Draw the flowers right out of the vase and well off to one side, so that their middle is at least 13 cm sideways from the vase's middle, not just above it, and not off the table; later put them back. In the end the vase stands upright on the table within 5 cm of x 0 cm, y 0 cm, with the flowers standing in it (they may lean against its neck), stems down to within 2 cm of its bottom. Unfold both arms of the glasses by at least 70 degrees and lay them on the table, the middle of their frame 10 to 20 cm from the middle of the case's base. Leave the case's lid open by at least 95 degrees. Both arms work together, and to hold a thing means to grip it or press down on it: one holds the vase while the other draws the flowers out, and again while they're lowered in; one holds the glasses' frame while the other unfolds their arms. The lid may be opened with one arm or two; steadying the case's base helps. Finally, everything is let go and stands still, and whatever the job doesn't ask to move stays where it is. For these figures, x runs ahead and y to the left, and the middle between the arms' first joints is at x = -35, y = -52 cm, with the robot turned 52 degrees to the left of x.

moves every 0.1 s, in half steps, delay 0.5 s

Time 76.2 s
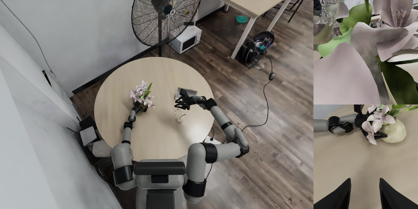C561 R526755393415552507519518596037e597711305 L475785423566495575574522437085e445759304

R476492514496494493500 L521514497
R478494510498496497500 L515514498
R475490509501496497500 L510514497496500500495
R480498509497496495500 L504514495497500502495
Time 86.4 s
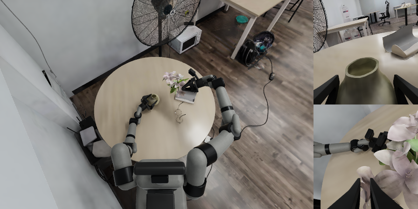C561 R537728406411544494515543589012e587698320 L490784425574495567566523428069e450754313

R510488501 L496512497
R500488500 L496512497
R498488501 L496512497
R498488501 L496512497
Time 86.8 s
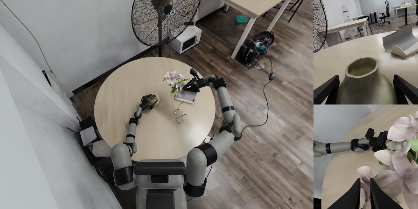C561 R539727406410544494515543589012e587698319 L490784425574495567566523428069e450754313

R498488501 L495512496
R498488501 L496512497
R500490500 L496512497
R500496500 L496512497
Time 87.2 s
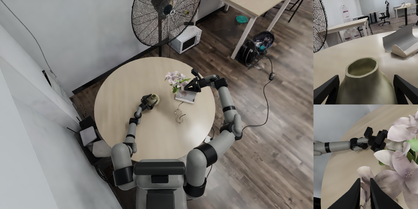C561 R541727406411545494515542589012e587696319 L490784425574495567566523428069e450754313

L495512496
L496512497
R479502500 L496512497
R456504499 L496512497
R435508498 L496512497
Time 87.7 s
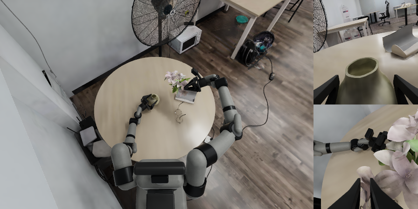C561 R541726406410544494515542590012e587696319 L490784425574495567566523428069e450754313

R422514496 L496512497
R429512496500500500500 L495512496
R431512495 L496512497
R429516496 L496512497
R421518494 L495514496
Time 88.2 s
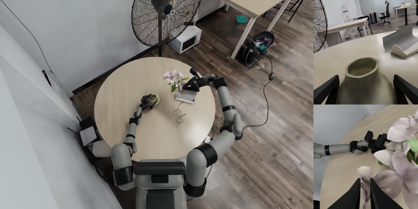C561 R537726406410544495516541590012e587696319 L490784425574495567566523428069e450754313

R415516493498500501500 L496512497
R419514495 L496512497
R425516494 L496512497
R450512493 L495512496
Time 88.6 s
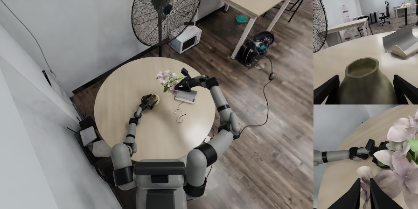C561 R524726407410544497517540590012e585697321 L490784425574495567566523428069e450754313

R455510493 L495512496
R457510497 L496512497
R456512495499502498500 L496512497
R457510492 L496512497
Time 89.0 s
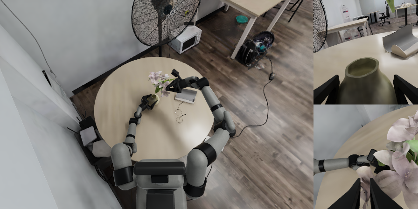C561 R509728406410544498517540590012e581700324 L490784425574495567566523428069e450754313

R469510494 L496512497
R480514497 L496512497
R487518501 L495514496
R490522503 L496512497
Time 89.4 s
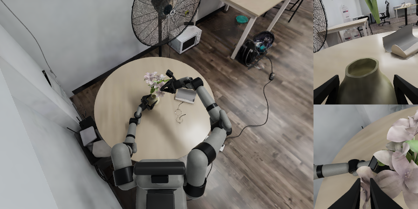C561 R501729406410544498518540590012e578702326 L490784425574495567566523428069e450754313

R493522504 L496512497
R495520503 L496512497
R495518503 L495514496
R495520503 L496512497
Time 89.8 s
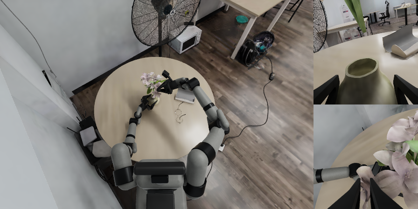C561 R495730406410544498517540590012e576703327 L490784425574495567566523428069e450754313

R495518503 L496512497
R496514500 L495512496
R497510499 L496512497
R497510499 L495514496
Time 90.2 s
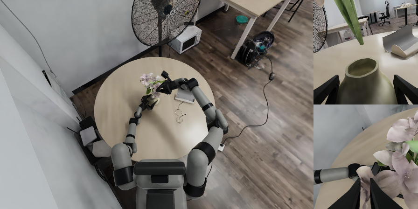C561 R494732407410544498518541590012e575704328 L490784425574495567566523428069e450754313

R497510499 L496512497
R497510499 L496512497
R499506498 L495512496
R500504500 L495512496
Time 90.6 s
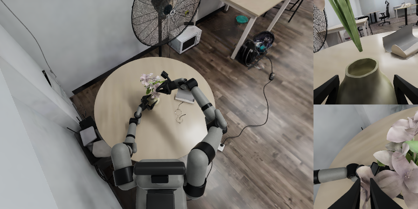C561 R494733407410544498518541590012e574705328 L490784425574495567566523428069e450754313

L496512497
L496512497
L495512496
R501504502501500502500 L495514496
R502508503503502501500 L496512497
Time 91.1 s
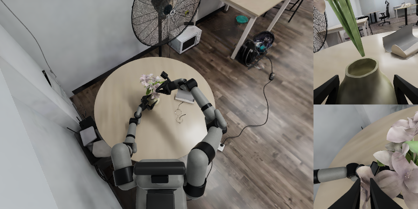C561 R494734407410544498518541589012e574705329 L490784425574495567566523428069e450754313

R505510504 L496512497
R505506504503502501500 L496512497
R503504505 L496512497
R503506505 L496512497
R506506506503500501500 L496512497
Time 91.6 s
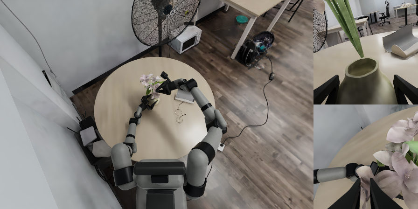C561 R494734407410544498518540590012e574705329 L490784425574495567566523428069e450754313

R506504506 L495512496
R505506504 L496512497
R505506504 L496512497
R504506503 L495512496
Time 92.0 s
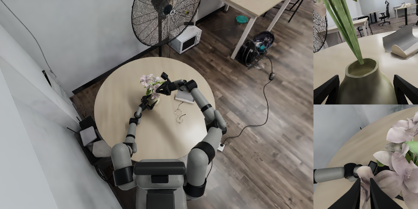C561 R494736408410543499518539590012e574707328 L490784425574495567566523428069e450754313

R502506503 L495512496
R503506505 L496512497
R502508503 L496512497
R501508502 L495512496
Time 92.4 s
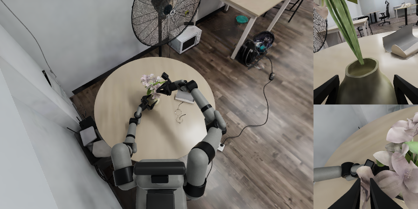C561 R495738409410544500519538591012e574707328 L490784425574495567566523428069e450754313

R500508500 L495512496
R500512500 L496512497
R500510500 L496512497
R499508498 L496512497
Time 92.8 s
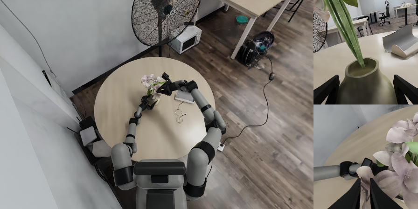C561 R495739410410544500519538591012e573708328 L490784425574495567566523428069e450754313

R499508498 L495514496
R498510497 L495512496
R499510498 L496512497
R499506498 L496512497
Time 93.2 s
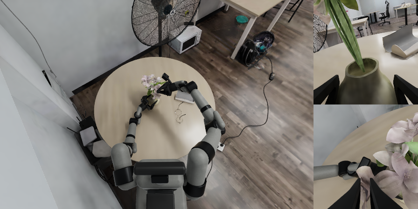C561 R496741410410544500519538591012e573709329 L490784425574495567566523428069e450754313

L496512497
L496512497
L495512496
L495512496
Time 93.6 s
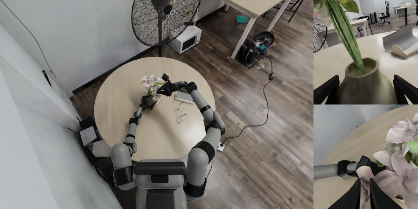C561 R495742410410543500519538591012e573709328 L490784425574495567566523428069e450754313

L496512497
L496512497
L495512496
R497518495501500497500 L495512496
R494538490502500495500 L496512497
R495550487501500493500 L496512497
R496540489501500493500 L495512496
R498526492 L496512497
R498512497 L496512497
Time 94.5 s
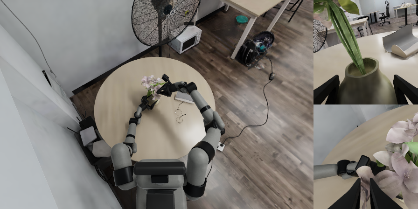C561 R495743410410543500518538591012e573710328 L490784425574495567566523428069e450754313

R499512498501502497500 L496512497
R498514497 L496512497
R498516497503500496500 L496512497
R498514497 L496512497
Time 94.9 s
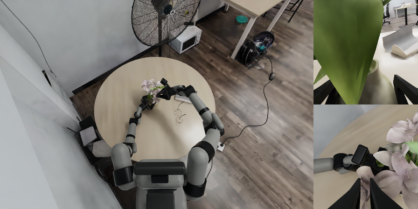C561 R494752408412547499520538590012e573712328 L490784425574495567566523428069e450754313

R499510498 L495512496
R502508499501502497500 L496512497
R499508498 L496512497
R499508498 L495514496
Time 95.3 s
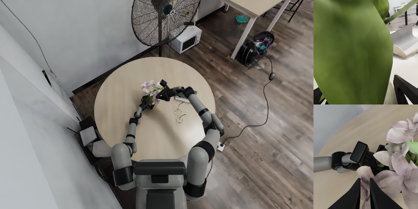C561 R494755407412548500520537590012e573714327 L490784425574495567566523428069e450754313

R500506500 L495512496
R502504499 L496512497
L496512497
L496512497
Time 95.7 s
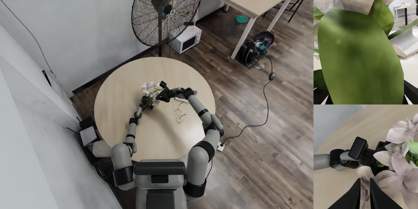C561 R493757406413549500521537591012e573715327 L490784425574495567566523428069e450754313

L496512497
L496512497
L496512497
L495512496
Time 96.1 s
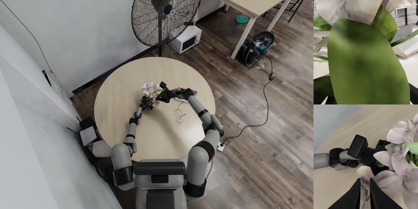C561 R493758406413549500521537590012e573715327 L490784425574495567566523428069e450754313

L496512497
L496512497
R500500500501500497523 L495512496
R501500502501500497523 L496512497
R501500502500500500514 L496512497
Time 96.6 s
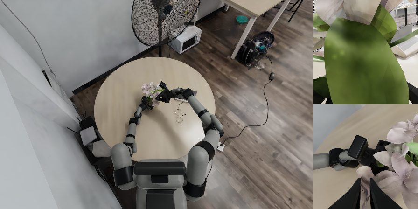C561 R493758406413549500521537591012e573715327 L490784425574495567566523428069e450754313

L496512497
L495512496
L495512496
L496512497497500499521
L496512497497500499521
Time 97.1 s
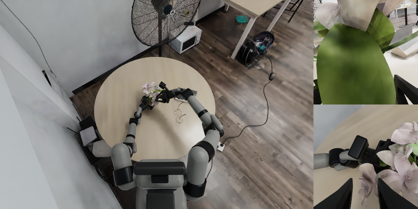C561 R493758406413550500521536591033e573715327 L490784425574495567566523428069e450754313

L499506498497500499512
hold
L497496502
L497494502
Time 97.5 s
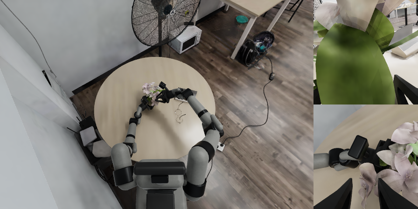C561 R493758406413550500521536591033e573715327 L490785425574495567566522428073e450754313

L497494502
R518490499 L498496501
R536480498 L499494503
R550468499502500499530 L490490494
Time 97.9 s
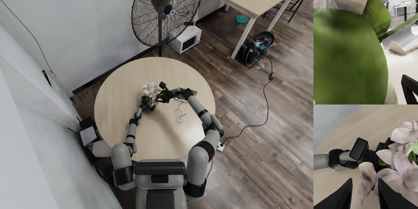C561 R493758406413550500521537591033e573715327 L490787424574497567566521428089e450754313

R549456502501500502530 L480488486
R549446502501498502517 L475494480
R553446500 L475494480
R537458500 L486492487
R536456498 L474494478
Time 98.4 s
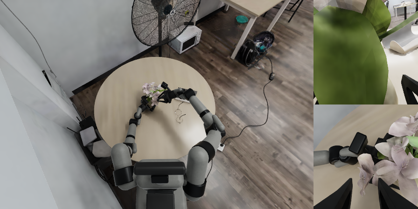C561 R498758405414551500522537590039e575714326 L489787424574497567566521428089e449755312

R541450495 L460492465
R527458499 L467498475
R513476502 L469504474
R495492496 L468490472
